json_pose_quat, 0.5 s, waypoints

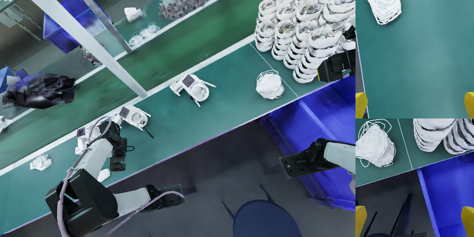R 209 -403 248, 38 -6 -92, -15 -99 0, 93. L 224 465 66, -4 53 -85, 99 -6 -9, 93. Camera 6 6 719, 43 18 -89, -22 -93 -29
{"right": {"position": [0.209, -0.403, 0.248], "rotation": [0.015, 0.978, -0.073, 0.195], "gripper": 0.093}, "left": {"position": [0.224, 0.465, 0.066], "rotation": [0.218, -0.708, -0.650, -0.169], "gripper": 0.093}}

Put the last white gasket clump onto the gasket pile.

{"right": {"rotation": [0.014, 0.978, -0.073, 0.196], "gripper": 0.094}, "left": {"position": [0.189, 0.564, 0.054], "rotation": [0.307, -0.595, -0.707, -0.228], "gripper": 0.094}}
